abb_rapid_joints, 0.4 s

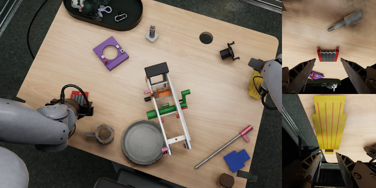R joints -38 -62 2 -44 -77 -20 25, 570 -255 34, 49 -7 -87, 13 99 0, 39. L joints 53 -23 18 -107 81 20 -44, 263 302 27, 49 12 -86, -24 97 0, 70. Camera 93 23 937, 27 9 -96, 33 -95 0
T_ROB_R: MoveAbsJ [-37.8,-62.2,1.7,-44.5,-77.3,-20.2,24.6], vmax, fine, tool0;
T_ROB_R: g_MoveTo 38.8;
T_ROB_L: MoveAbsJ [53.0,-23.2,17.8,-107.4,81.4,20.0,-44.2], vmax, fine, tool0;
T_ROB_L: g_MoveTo 70.0;

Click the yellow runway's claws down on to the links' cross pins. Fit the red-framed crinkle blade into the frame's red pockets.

T_ROB_R: MoveAbsJ [-38.0,-64.8,1.3,-39.8,-77.8,-20.4,22.3], vmax, fine, tool0;
T_ROB_R: g_MoveTo 39.7;
T_ROB_L: MoveAbsJ [53.2,-24.6,17.7,-105.1,80.8,19.9,-43.1], vmax, fine, tool0;
T_ROB_L: g_MoveTo 71.1;
